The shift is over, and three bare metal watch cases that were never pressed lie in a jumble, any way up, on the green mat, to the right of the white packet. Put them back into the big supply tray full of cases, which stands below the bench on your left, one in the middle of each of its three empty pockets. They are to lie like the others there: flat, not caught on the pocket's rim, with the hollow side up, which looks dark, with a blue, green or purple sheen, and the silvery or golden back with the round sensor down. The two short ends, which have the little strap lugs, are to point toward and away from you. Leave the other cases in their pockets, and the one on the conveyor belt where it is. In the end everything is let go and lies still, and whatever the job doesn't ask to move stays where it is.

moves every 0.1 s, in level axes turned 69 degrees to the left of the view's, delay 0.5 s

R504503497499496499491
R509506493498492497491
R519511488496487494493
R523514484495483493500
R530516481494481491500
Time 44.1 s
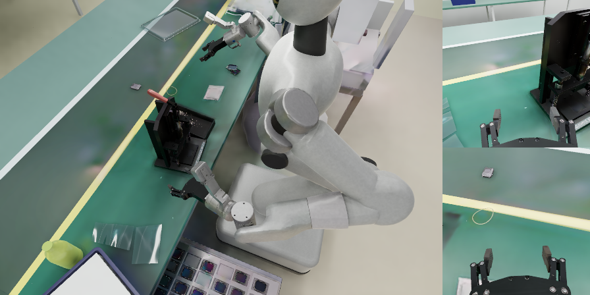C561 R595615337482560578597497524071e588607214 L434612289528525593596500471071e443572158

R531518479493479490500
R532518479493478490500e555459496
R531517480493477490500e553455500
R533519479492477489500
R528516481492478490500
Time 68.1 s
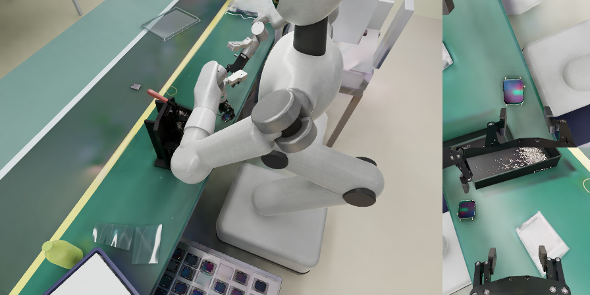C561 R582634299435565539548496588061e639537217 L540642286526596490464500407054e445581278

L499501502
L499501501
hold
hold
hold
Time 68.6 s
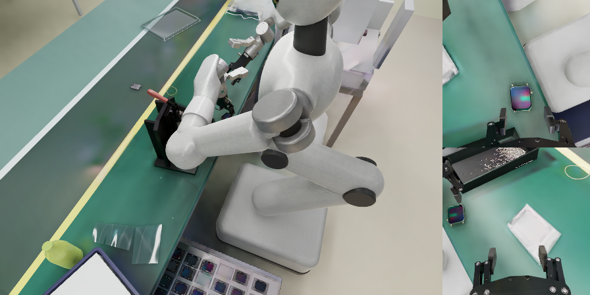C561 R585635299437564543556499583061e639536213 L543642287523597490462500408054e450577282

hold
L501506501501499500500
L502512501
L503519497499498501500
L504522498e506506497
L503519497e504504498
L501515499
L501512498
L500511498
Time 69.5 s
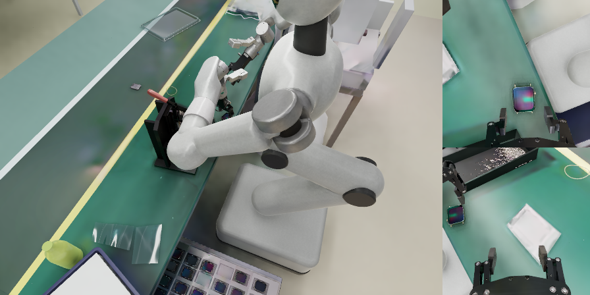C561 R585635299437564544556499583061e639536213 L543647288523597492463501407054e451578281

L500507498
L501503498
L501501498
hold
hold
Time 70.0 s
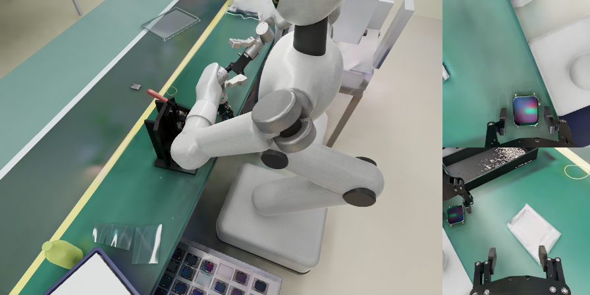C561 R585635299437564544556499583061e639536213 L544654288522597492464500407054e453581280

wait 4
L500500500500499500473
L500500500500499500473
L500499500500500499483
L500499501500500499491
L500500501500500500491
L500500500500500500491
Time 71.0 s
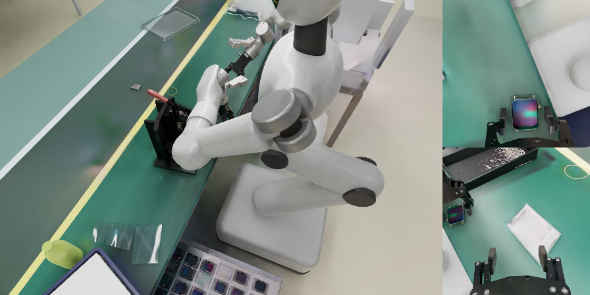C561 R585635299437564544556499583061e639536213 L544655287522597491464500407045e453581279

R504500502498505499500 L500489500
R509500503497510499500 L500478500
R514499504495517500500 L490466498500497497490
R519500504493522499500 L479461495499495494490
R522499504493526499500 L458476490498491489490
R524498506492528499500 L443492485498487485490
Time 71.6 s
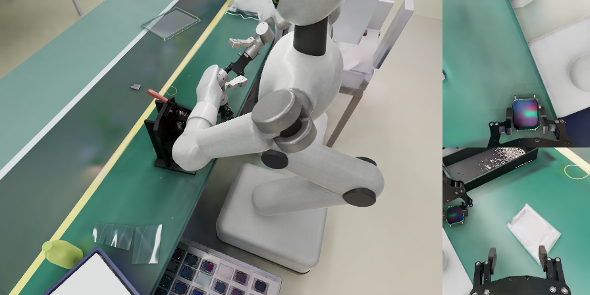C561 R585635300438565544558500582061e639536213 L544654287523597491464500407038e451581279

R525499505491529499500 L433504478496485486490
R524498507492529499500 L435504476495485486490
R524498507492528499500 L436507476496484488490
R523497507492527499500 L435511476498483491490
R522497508492527499500 L436516474498482495490
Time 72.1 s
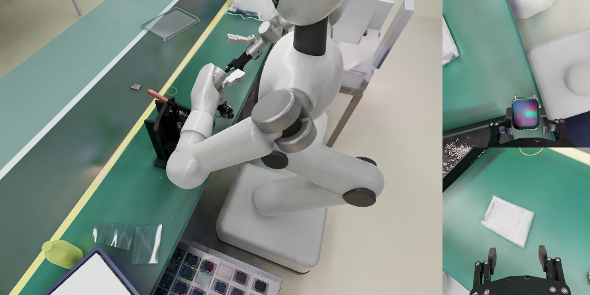C561 R597636303463573557587507548061e638535207 L529640284538592494477503403038e430580269

R521498509492528499500e504502520 L436520472498481498490
R523500510492527499500e504503526 L438522470498481499490
R524505506491527499500 L438524469498481501490
R528509506493524498500 L438524469498481501490
R527511509495520499500 L438525468497481501490
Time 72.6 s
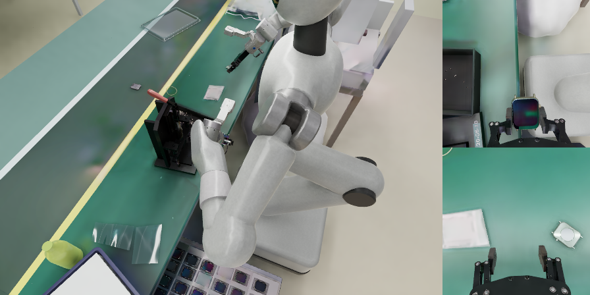C561 R612636306497583555599508492061e638535208 L497644274557582506508502400038e396572233

R523512507496515499500 L437526468497481502490
R518510506497510499500 L438525469498481501490
R508506502498504500500 L438525470498481501490
R502502500 L438525470498480501490
L440527472498480501490
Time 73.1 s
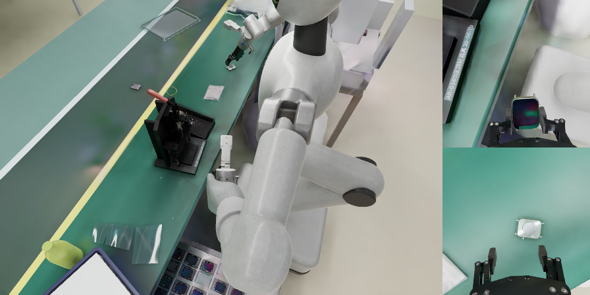C561 R625638308521589540586503449061e640538218 L470653263555580525540502408038e385545220

L442530473497480502490
L445534477495480502490
L447538479493480502490
L452544483492481503490
L456548486491481504490e507531477
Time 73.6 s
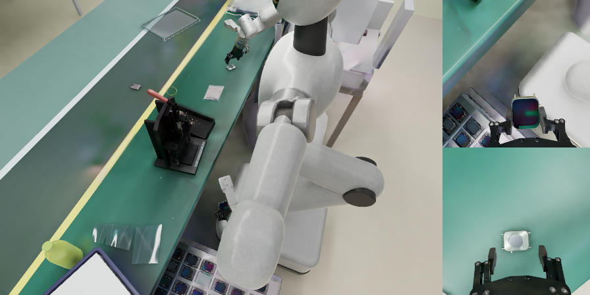C561 R631642310526591533579500438061e639539224 L436666248541580543573500431038e384539220

L460551492489481504490e509534475
L459552490488480504490
L462553495489481504490
L463554500489482504490
L471547510492486503490
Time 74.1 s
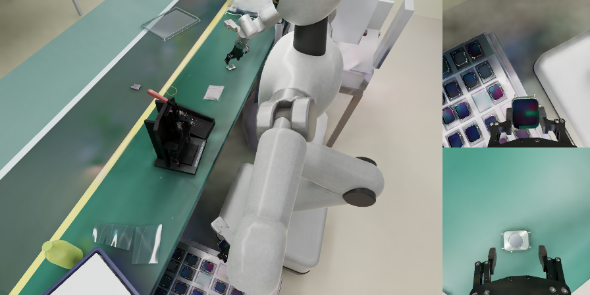C561 R631642310526591533579500439061e639539224 L412685240522587544591498459038e386550216

L478540519495489502490
L487528522498494501490
L494517523
L498507513
L500502505
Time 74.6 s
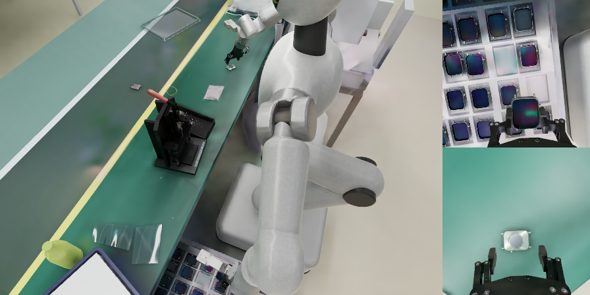C561 R631642310526591533579500439061e639539224 L392712235503596527600499492038e393569208

hold
hold
hold
hold
R501506502 L500503508
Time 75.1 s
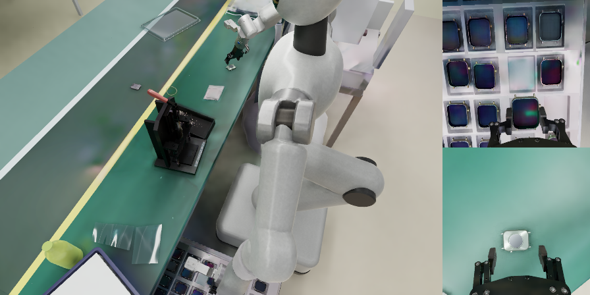C561 R631642310526591533579500439061e639539224 L387723242500597524600500500038e400582211

R502513504 L500506513
R504518505 L501509522501501500490
R503521505 L500512526
R503519503 L500514523
R502515502 L500516517
R502512502 L500515509
R501511502 L500512505
